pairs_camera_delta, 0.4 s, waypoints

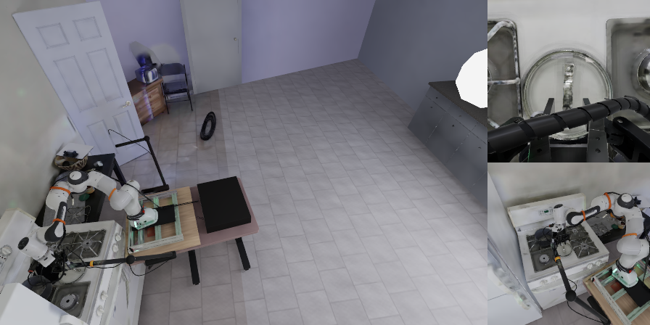R -1172 690 1694, 23 68 69, 9 70 -71, 39. Camera 1767, 0 -71 -70

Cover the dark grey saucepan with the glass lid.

position x=-1 y=+28 z=+28 rotation rx=+0.4 ry=+0.3 rz=-0.3 grip=-1
